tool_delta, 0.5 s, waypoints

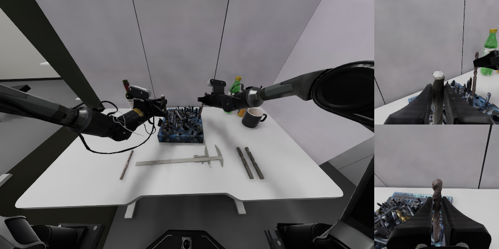R 100 295 520, -33 41 85, 94 23 25, 11. L -109 242 406, 45 11 89, 89 8 -45, 16. Camera 456, 0 68 73, 100 0 0

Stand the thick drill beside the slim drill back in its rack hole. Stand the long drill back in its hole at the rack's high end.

R484494499503506487489 L459500497500488496484
